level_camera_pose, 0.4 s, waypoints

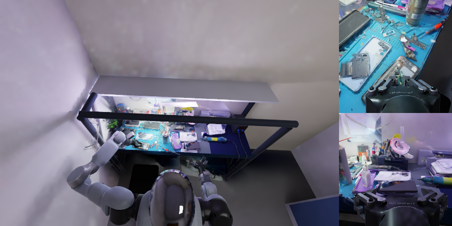R 254 1130 469, -10 29 95, 99 0 10, 102. L -233 1202 596, 47 85 25, 47 0 -88, 19. Camera 1239, 2 77 64, 100 -2 0
R563782367490529595599500510102 L442800399547585525547500412019

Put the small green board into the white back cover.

L442800399547585525547500412011
